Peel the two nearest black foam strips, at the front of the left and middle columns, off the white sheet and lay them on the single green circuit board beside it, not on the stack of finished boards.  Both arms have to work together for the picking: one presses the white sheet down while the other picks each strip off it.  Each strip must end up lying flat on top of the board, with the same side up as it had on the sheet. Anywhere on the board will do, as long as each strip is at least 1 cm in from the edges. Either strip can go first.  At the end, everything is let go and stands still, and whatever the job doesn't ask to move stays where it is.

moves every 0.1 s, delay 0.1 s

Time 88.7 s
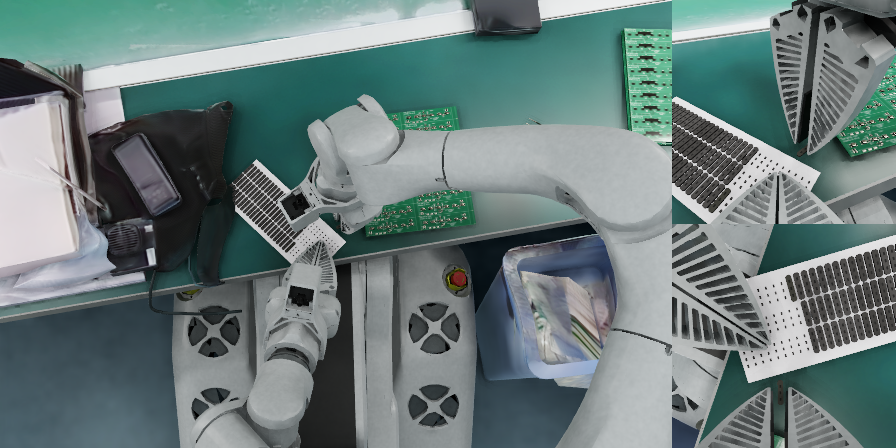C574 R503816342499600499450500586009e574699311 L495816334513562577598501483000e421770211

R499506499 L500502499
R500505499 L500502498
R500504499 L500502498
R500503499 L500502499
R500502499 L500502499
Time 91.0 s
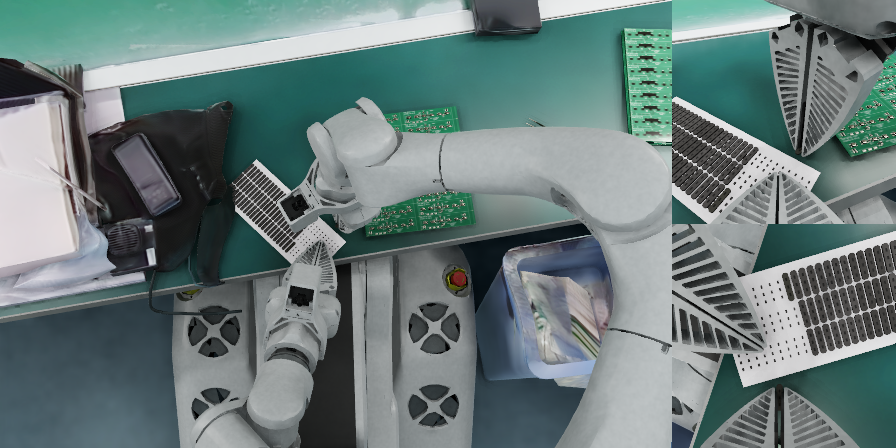C574 R503818342499600500450500586003e573701311 L495816334513562577598501483000e421770211

L500502498
L500502498
R501500499500500500506 L500502499
L500502499
L500502499
L500502499
L500502498
L500502498
L500502499
L500502499
L500502499
L500502499
L500502499
L500502498
L500502498
R501498499 L500502499
R501495499 L500502499
R508486501499504500500 L500502499
R514477504499508500500 L500502499
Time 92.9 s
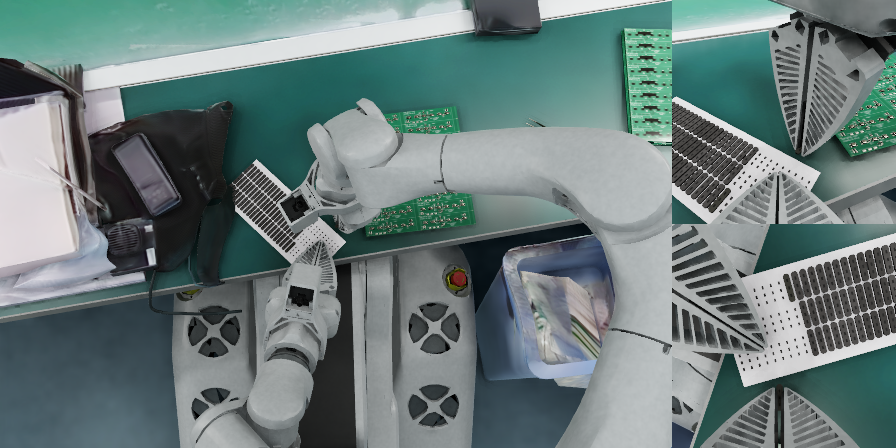C574 R504817342499600500451500587003e575700310 L495816334513562577598501483000e421770211

R530478510500517500500 L500502499
R544483514500525500500 L500502499
R542494514500523500500 L500502498
R533502511500518500500 L500502499
R521507504499512500500 L500502499
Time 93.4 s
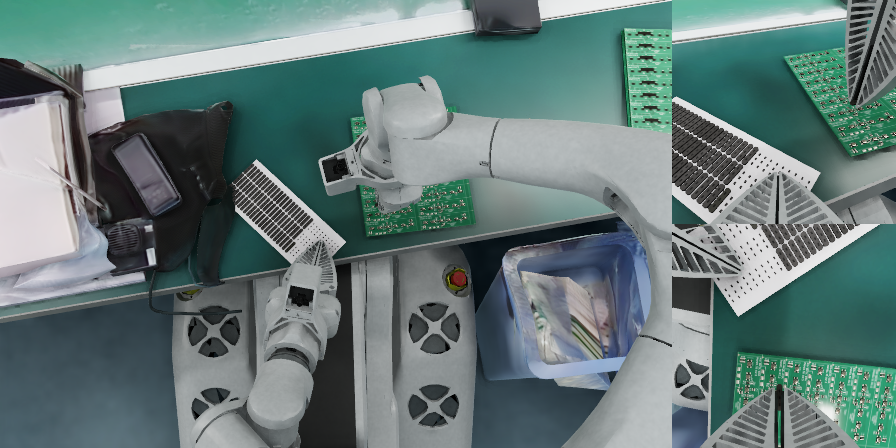C574 R521811349499600501481499598003e584698307 L495816334513562577598501483000e421770211

R513509501499508501500 L500502499
R505508499499504501500 L500502499
R502506498 L500502499
R499503498 L500502499
R499501498 L500502499
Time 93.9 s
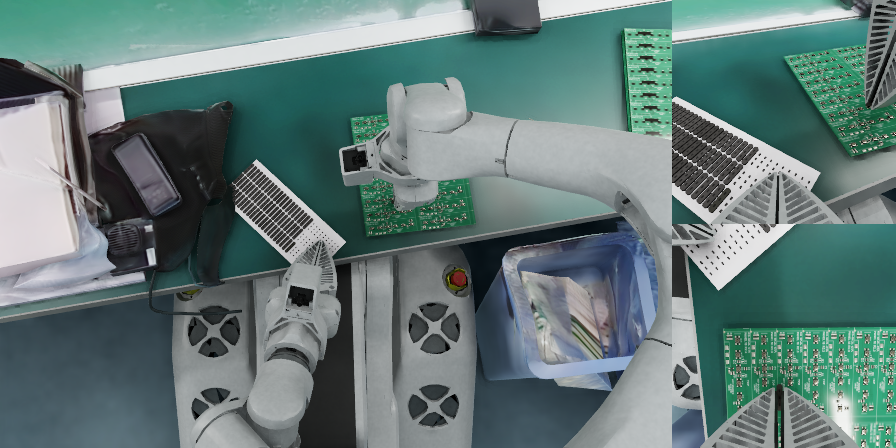C574 R525814350499600500488500599003e586701306 L495816334513562577598501483000e421770211

R499500498 L500502499
R499500498 L500502499
R498500498 L500502499
R498500498 L500502499
R499500498 L500502499
L500502499
L500502499
L500502499
L500502499
L500502499
L500502499
R499502500 L500502499
R498504500 L500502499
R498504500 L500502499
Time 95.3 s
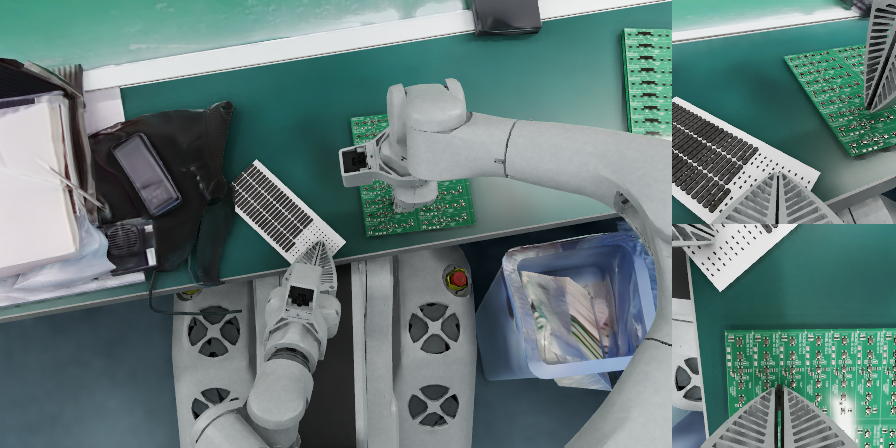C574 R524815350499600500489500599003e586701306 L495816334513562577598501483000e421770211

R499503500 L500502499
R499502500500500500514 L500502499
R500501500500500500507 L500502499
L500502499
L500502499
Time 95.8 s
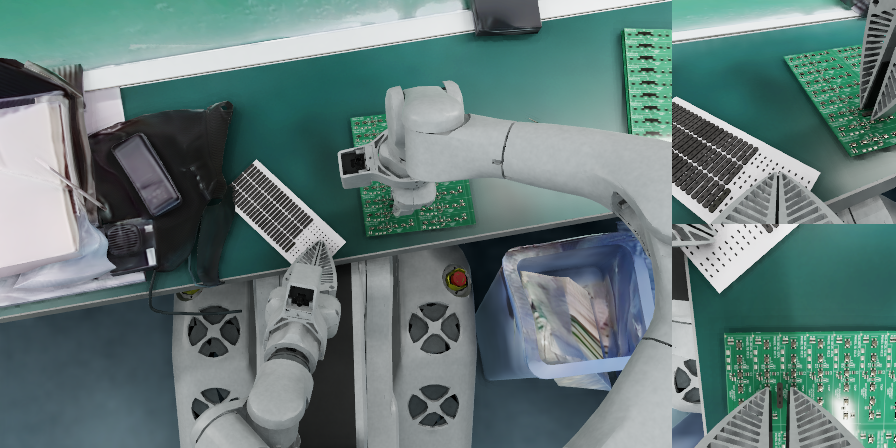C574 R524816349499600500488500599011e586702306 L495816334513562577598501483000e421770211

L500502499
L500502499
L500502499
R499496500 L500502499
R497491500 L500502499
R482484494500492500500 L500502499
R469480487500484499500 L500502499
R452485482501475499500 L500502499
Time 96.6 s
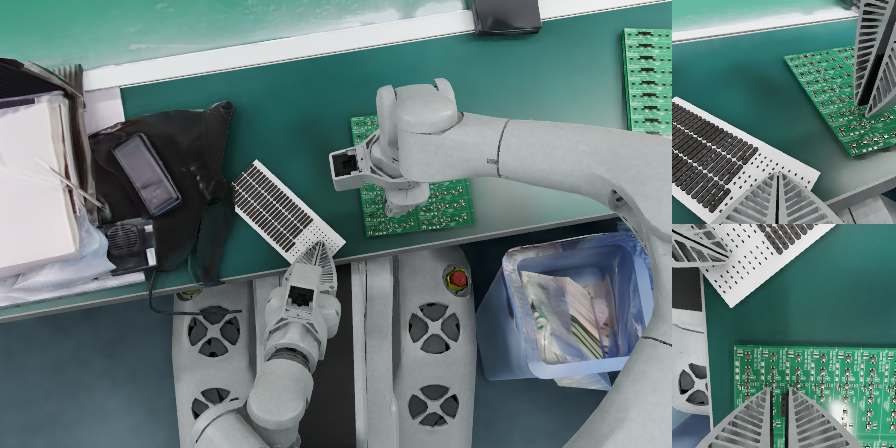C574 R519812347498600499482501598010e583700307 L495816334513562577598501483000e421770211

R442491479501470500500 L500502499
R440498476500470500500 L500502499
R444503477500472499500 L500502499
R457508483501478499500 L500502499
R468511486500483499500 L500502499
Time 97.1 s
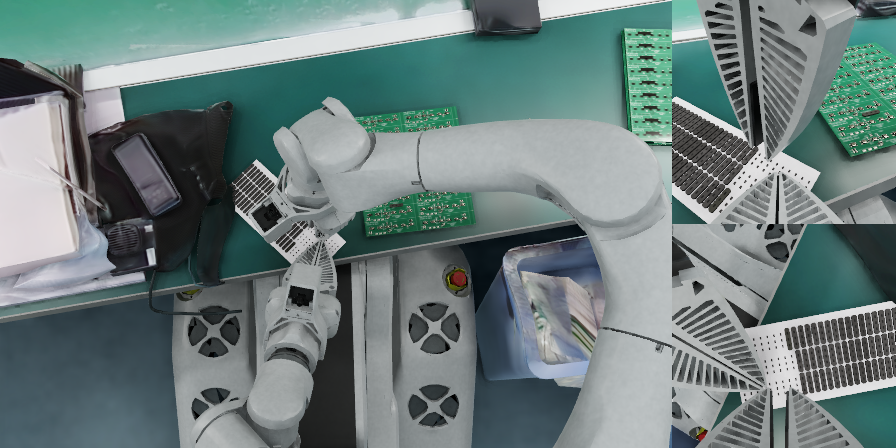C574 R489810336498600500436499577010e566696313 L495816334513562577598501483000e421770211

R482512491500490499500 L500502499
R490512495500494499500 L500502499
R496510498500497499500 L500502499
R499508499 L500502499
R502505501 L500502499
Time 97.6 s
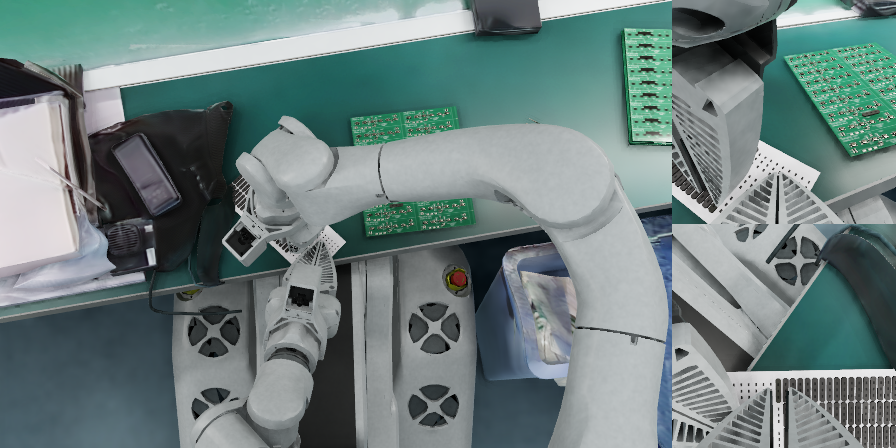C574 R483815333499600498428500570010e559699313 L495816334513562577598501483000e421770211

R502503502 L500502499
R502501502 L500502499
R502501502 L500502499
R501501502 L500502499
L500502499
L500502499
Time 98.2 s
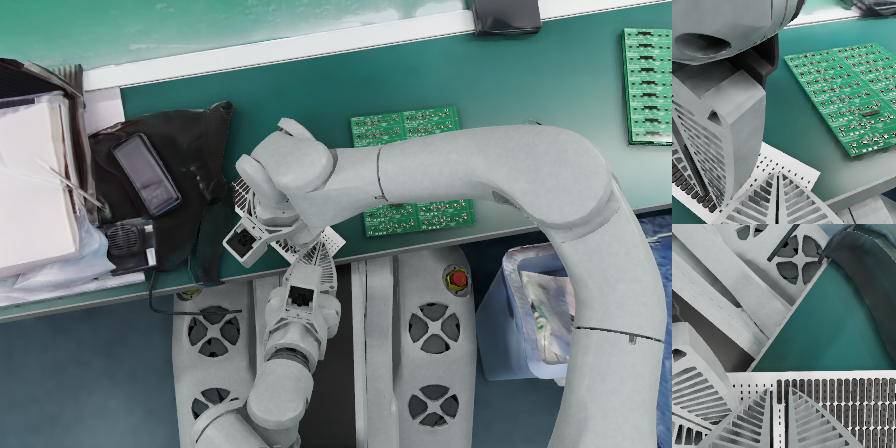C574 R483815333499600499428500569010e559699313 L495816334513562577598501483000e421770211

L500502499
L500502499
L500502499
L500502499
L500502499
L500502499
R501503499 L500502499
R500506499 L500502499
R500506499 L500502499
R500505500 L500502499
R500504500 L500502499
R500503499 L500502499
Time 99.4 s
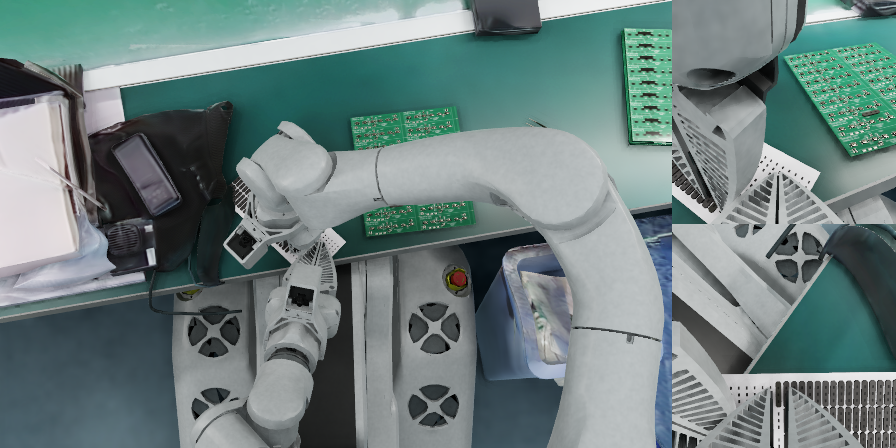C574 R483818333499600499428500570010e559700313 L495816334513562577598501483000e421770211

R500502498 L500502499
R501502498 L500502499
R501502498 L500502499
R500502498 L500502499
R500502498500500500495 L500502499
R501501498500500500495 L500502499
R501501498500500500495 L500502499
R501499499 L500502499
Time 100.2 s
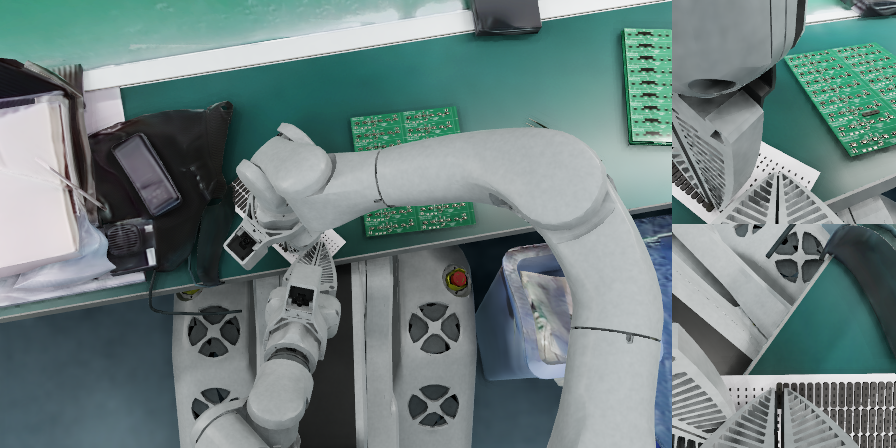C574 R483818333499600499428500569003e559701313 L495816334513562577598501483000e421770211

L500502499
L500502499
R501499499499500500506 L500502499
L500502499
L500502499
L500502499
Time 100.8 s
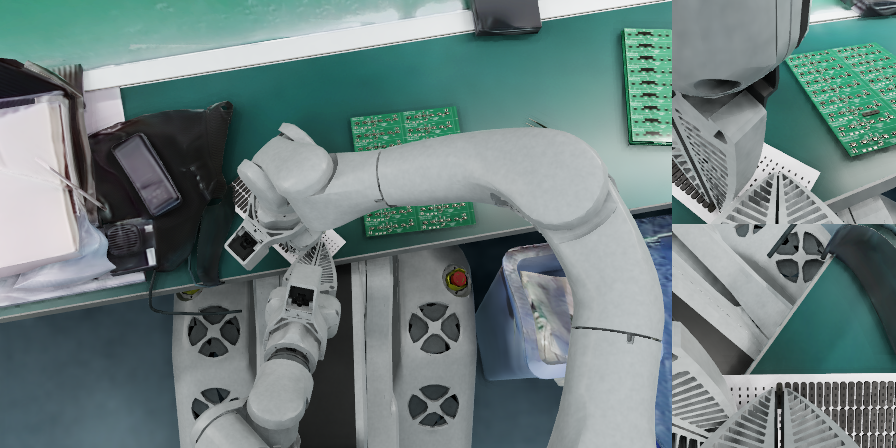C574 R484818333499600499428500569003e559701313 L495816334513562577598501483000e421770211

L500502499
L500502499
L500502499
L500502499
L500502499
L500502499
L500502499
L500502499
L500502499
R499500500500500500514 L500502499
R499500500500500500505 L500502499
L500502499
L500502499
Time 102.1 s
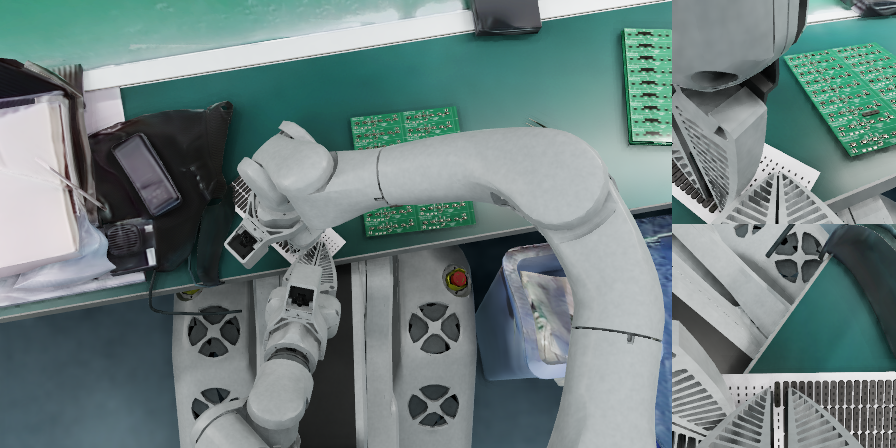C574 R484817333499600499428500569008e559700313 L495816334513562577598501483000e421770211

L500502499
L500502499
L500502499
L500502499
L500502499
L500502499
L500502499
L500502499
L500502499
L500502499
L500502499
L500502499
L500502499
L500502499
L500502499
L500502499
R500500500500500500495 L500502499
R500500500500500500495 L500502499
L500502499
L500502499
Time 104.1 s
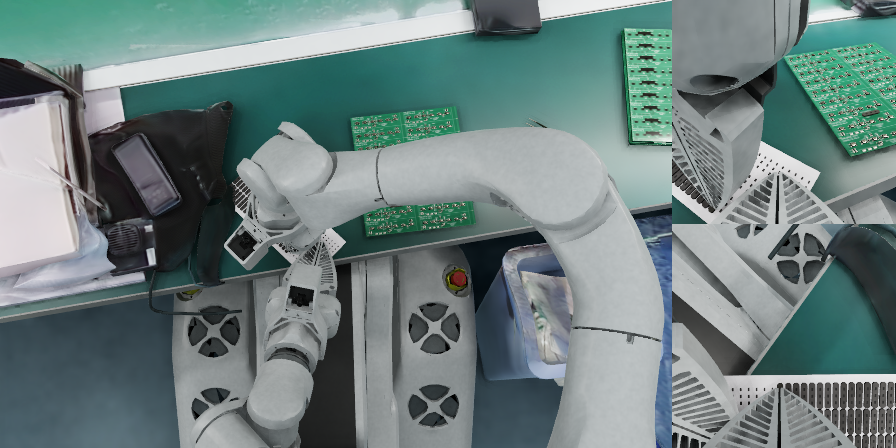C574 R484818333499600499428500569000e559700313 L495816334513562577598501483000e421770211

L500502499
L500502499
L500502499
L500502499
L500502499
L500502499
L500502499
L500502499
L500502499
L500502499
L500502499
L500502499
L500502499
L500502499
R500500501501500500509 L500502499
R500500501501500500509 L500502499
R500500501500500500508 L500502499
L500502499
L500502499
L500502499
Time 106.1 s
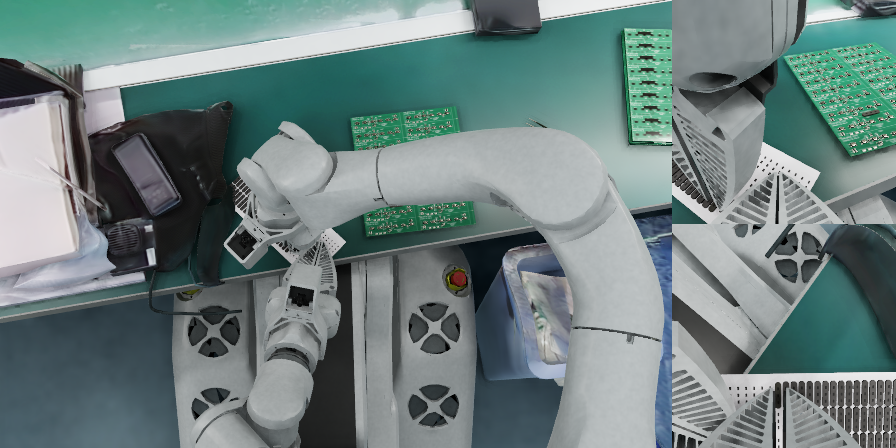C574 R484818333499600499428500569006e559701313 L495816334513562577598501483000e421770211

L500502499
R501501499 L500502499
R500502500 L500502499
L500502499
L500502499
L500502499
L500502499
L500502499
L500502499
L500502499
L500502499
L500502499
L500502499
L500502499
L500502499
L500502499
R500500500500500500495 L500502499
R500500500500500500495 L500502499
L500502499
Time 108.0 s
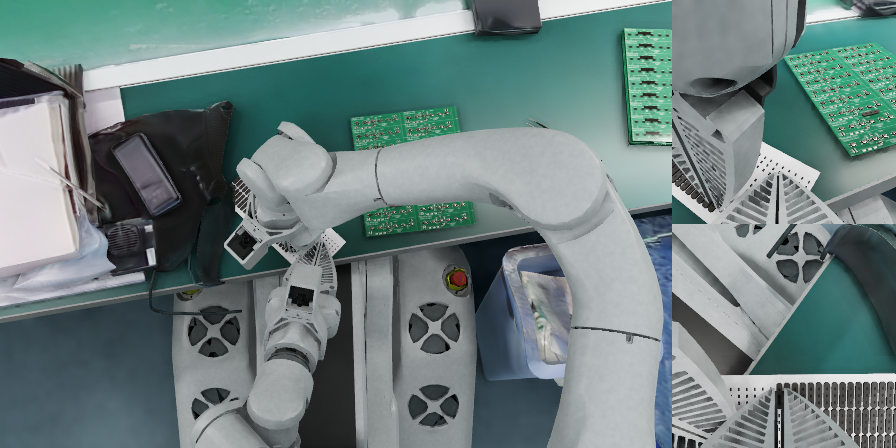C574 R483818333499600499428500569003e559700313 L495816334513562577598501483000e421770211

L500502499
L500502499
R500500500500500500506 L500502499
L500502499
L500502499
L500502499
L500502499
L500502499
L500502499
L500502499
L500502499
L500502499
L500502499
L500502499
L500502499
R500497500 L500502499499501500506
R501493500 L500502499
R511484506500506500500 L500502499
R520475511500511500500 L500502499
R540476523501521500500 L500502499
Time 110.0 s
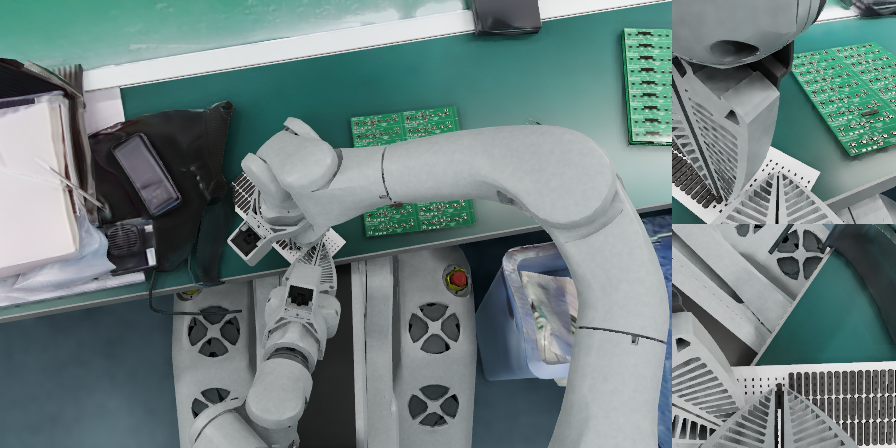C574 R488813335500600499433501574003e564699313 L495816334513562577598501482000e421770211

R556481532501528500500 L500502499
R562489536501531501500 L499496498
R560495536500531501500 L498490497
R550503528500525500500 L492477491500500500540
R539508522500520500500 L485466486500499500540
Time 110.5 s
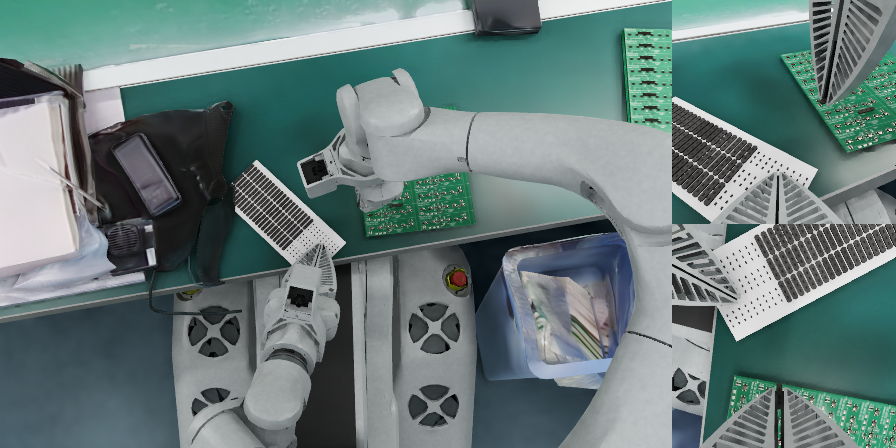C574 R516810351500600500475500597003e579697309 L494812331514563576598501481015e421769209

R523510512500513501500 L481466479500499500540
R513510508500508501500 L479469477500499500540
R505508502500504501500 L483477481500500500540
R501506501 L489483487500500500540
R499503500 L495490494501500500540
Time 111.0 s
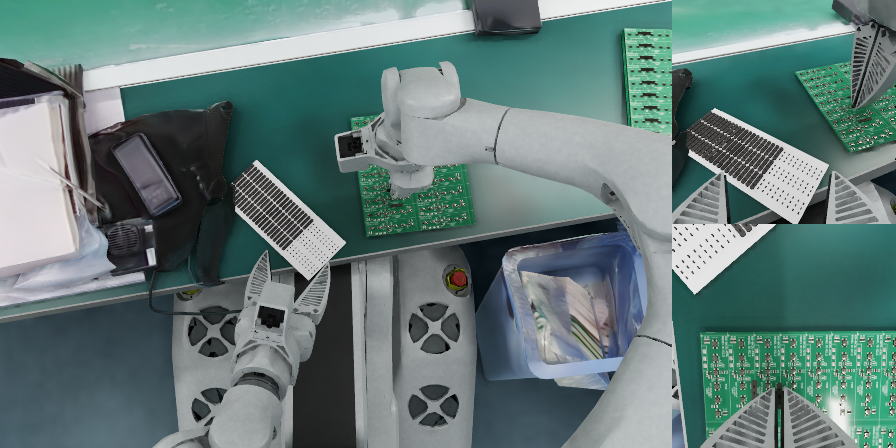C574 R523814355499600500488500599003e583701307 L486799323513563576598502482085e418766201

L497495499501499499528
R498499500 L498497502501499499512
R498499500 L498496503
R498499500 L499496503
R498499500 L499496503
